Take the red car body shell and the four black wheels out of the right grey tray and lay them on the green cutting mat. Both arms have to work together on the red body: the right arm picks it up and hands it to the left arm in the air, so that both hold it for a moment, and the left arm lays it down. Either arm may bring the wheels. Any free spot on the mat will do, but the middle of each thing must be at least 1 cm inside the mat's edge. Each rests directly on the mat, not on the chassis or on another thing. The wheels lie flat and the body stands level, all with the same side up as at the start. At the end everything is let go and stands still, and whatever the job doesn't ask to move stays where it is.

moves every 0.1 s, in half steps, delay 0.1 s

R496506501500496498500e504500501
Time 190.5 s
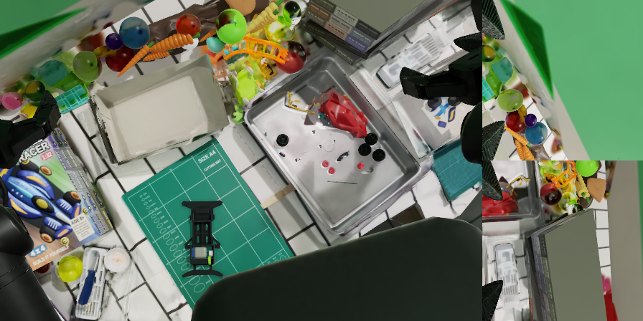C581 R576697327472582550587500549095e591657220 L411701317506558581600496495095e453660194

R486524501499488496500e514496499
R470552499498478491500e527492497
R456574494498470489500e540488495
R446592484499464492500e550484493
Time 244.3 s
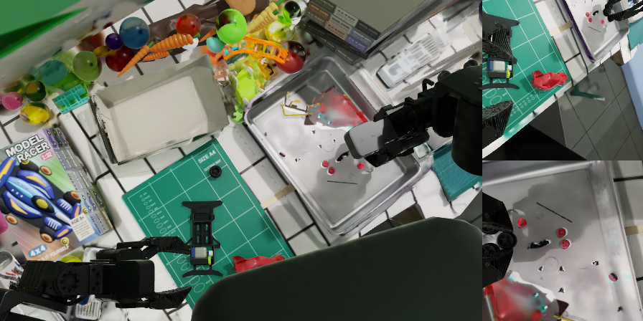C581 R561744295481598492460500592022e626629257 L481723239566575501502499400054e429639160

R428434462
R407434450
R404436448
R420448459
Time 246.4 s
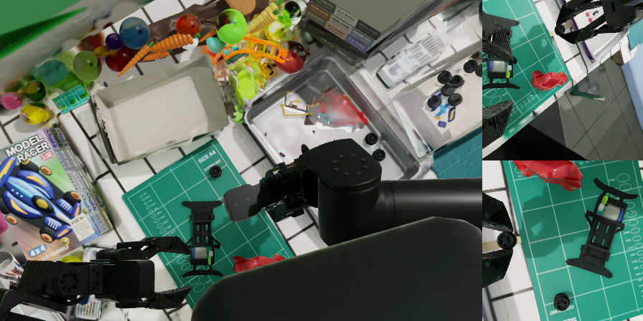C581 R508746266481598492465501594022e594650256 L481723239566575501502499400054e429639160

R425514454e432520485
R469506480e471508493
R495502495
hold
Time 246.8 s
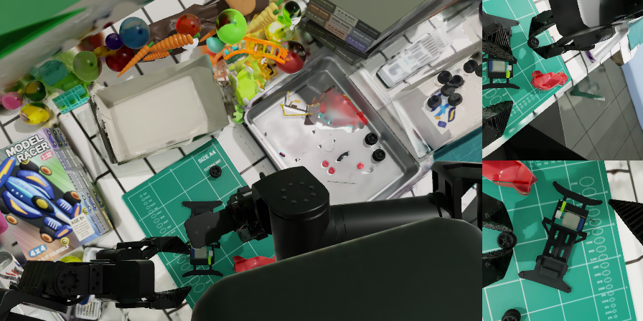C581 R499748261481598492463500593022e584654254 L481723239566575501502499400054e429639160

hold
hold
R500500500500500500514
R500500500500500500514
R500500500500500500511
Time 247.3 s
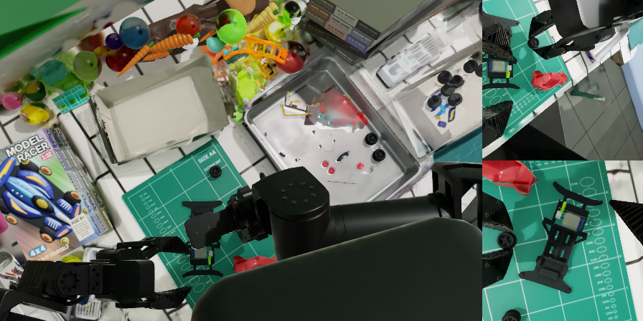C581 R499748260481598492463500593030e584654254 L481723239566575501502499400054e429639160

R500500500500500500505
hold
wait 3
R506478503
R513454506500498500500
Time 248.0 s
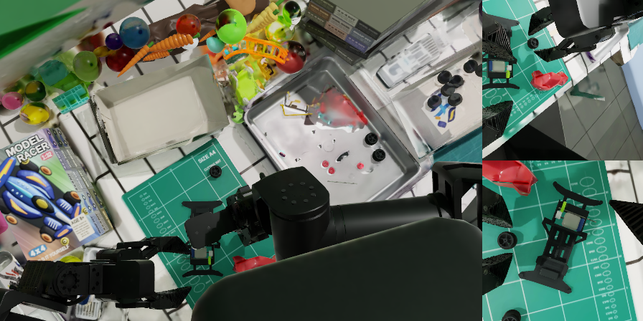C581 R500747260481598492463501593034e586653255 L481723239566575501502499400054e429639160

R537444521502488500500
R561444534502482500500
R579448545502480498500
R581448547502480500500
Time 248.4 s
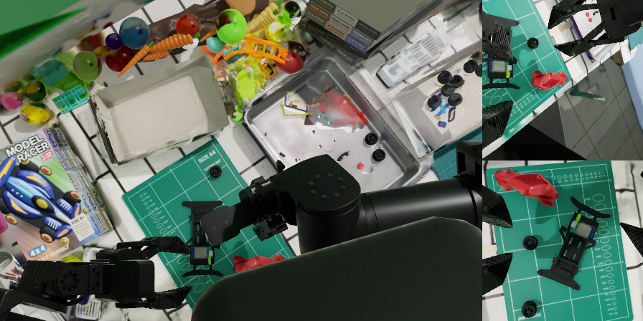C581 R509736264482598490454501589034e595647262 L481723239566575501502499400054e429639160

R566458539502484500500
R553468530502488498500
R524484513500494498500
R509496506
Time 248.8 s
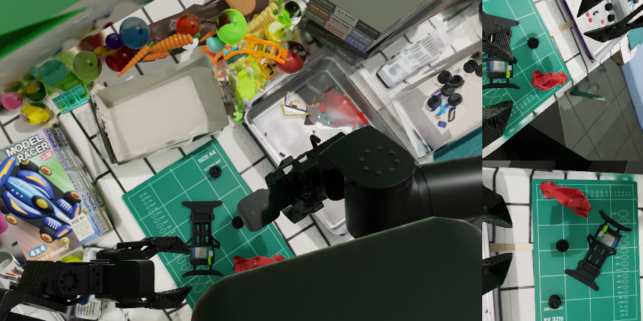C581 R519729270483598489446500584034e605640267 L481723239566575501502499400054e429639160

hold
hold
R502502500500498500500e504498501
R507506507502494500500e508494503
R514514521504490501500e513488506
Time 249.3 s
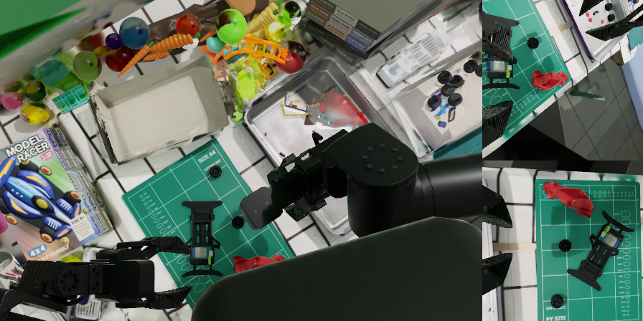C581 R519730270483598489445500583034e607639267 L481723239566575501502499400054e429639160

R526522535506486499500e517482509
R537528543506484499500e523478510
R546532549508480499500e524472513
R557532553507478497500e528468513
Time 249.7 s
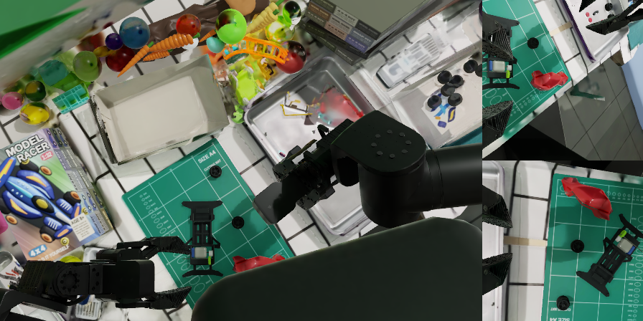C581 R524735277483598491435496575034e610635269 L481723239566575501502499400054e429639160

R568532553505478497500e528466513
R575530555505478497500e530464512
R584526550503478496500e531462508
R589520547503478496500e531462508
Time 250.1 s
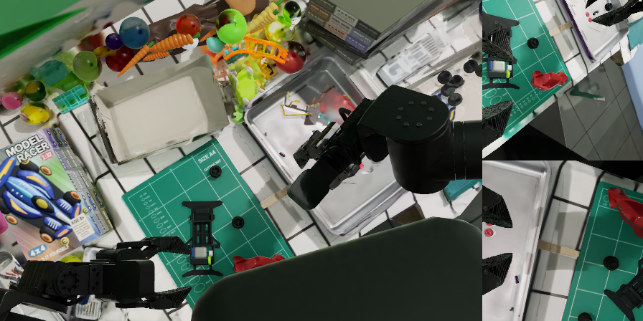C581 R537740285486598490422495563034e616628271 L481723239566575501502499400054e429639160

R594516542501480496500e530462505
R595510534499482496500e528464503
R594504529496484497500e526466501
R587500524496486497500e524468500
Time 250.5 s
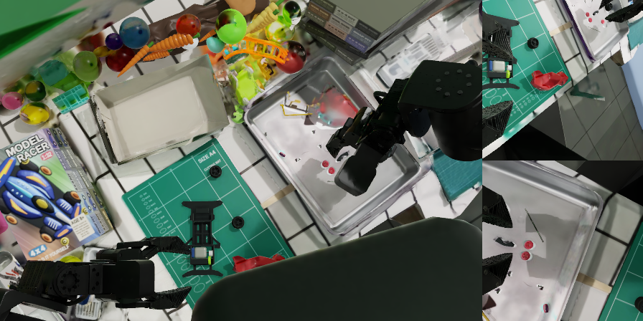C581 R555743290489598486414497551034e621621272 L481723239566575501502499400054e429639160

R580496519496490497500e520472500
R563494512496492499500e516478499
R549494509496494499500e513484498
R530496505e506490499
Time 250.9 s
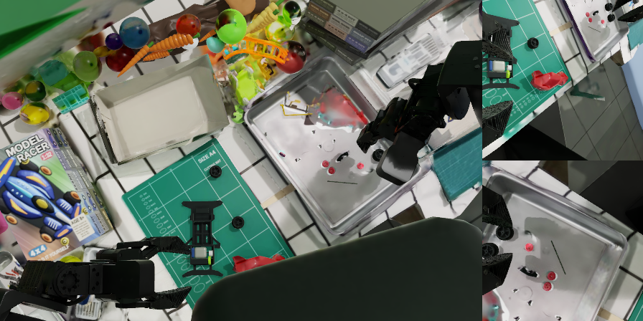C581 R568742292490598482411500545034e625617271 L481723239566575501502499400054e429639160

R513498504e502496500
hold
hold
hold
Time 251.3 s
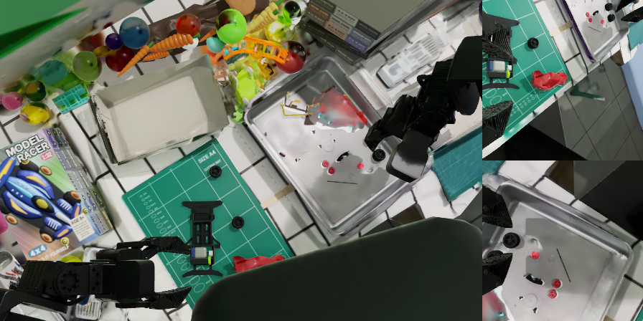C581 R569742293491598482411500545034e625616271 L481723239566575501502499400054e429639160

hold
R500504500
R500508500
R498510498
R499510496
R499510496
